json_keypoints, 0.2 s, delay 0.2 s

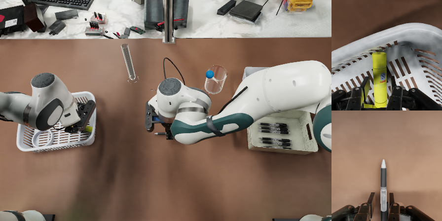R 395 4 28, -1 0 -100, 100 1 -1, 27. L 419 397 33, 0 0 -100, -97 26 0, 39. Camera 8 -1 937, 48 2 -88, 2 -100 -2
{"right": {"points": [395.6, 3.1, 147.7, 371.6, 3.2, 27.8, 418.3, 3.9, 27.5]}, "left": {"points": [419.2, 397.5, 153.0, 390.6, 405.0, 33.0, 447.6, 389.8, 33.0]}}

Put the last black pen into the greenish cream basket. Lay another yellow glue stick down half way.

{"right": {"points": [396.6, 3.9, 133.2, 373.4, 3.7, 13.2, 419.9, 4.3, 13.2]}, "left": {"points": [420.3, 398.0, 137.4, 391.7, 405.9, 17.4, 449.4, 390.5, 17.5]}}
